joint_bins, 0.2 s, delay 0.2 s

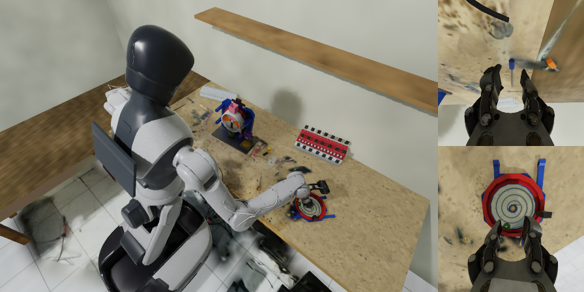R joints -73 -53 105 -77 -59 22 65, 431 -607 76, 38 -33 -86, -66 -75 -1, 44. L joints 61 -32 -66 -62 -151 17 68, 395 566 63, 13 -1 -99, 8 100 0, 37. Camera -269 -590 1164, 47 43 -77, 67 -74 0

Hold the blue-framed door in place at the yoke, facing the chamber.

131 127 127 135 128 125 124 91 128 128 128 128 128 128 128 78
